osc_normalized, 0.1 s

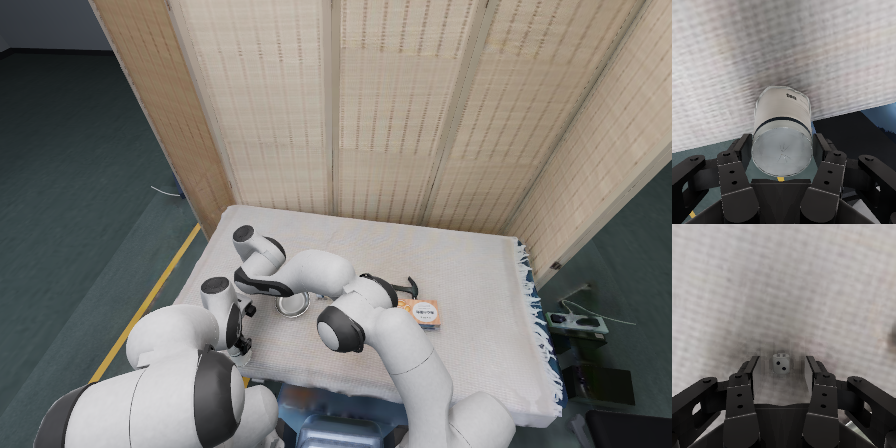R 545 321 30, 11 1 -99, 19 -98 1, 40. L 250 348 81, -16 6 -98, -37 -93 0, 55. Camera -59 -11 1091, 64 4 -76, 5 -100 -1

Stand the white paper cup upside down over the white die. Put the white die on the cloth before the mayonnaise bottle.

[0.000, 0.000, -0.023, 0.000, 0.000, 0.000, 0.15, 0.000, 0.001, -0.018, 0.000, 0.000, 0.000, -0.29]
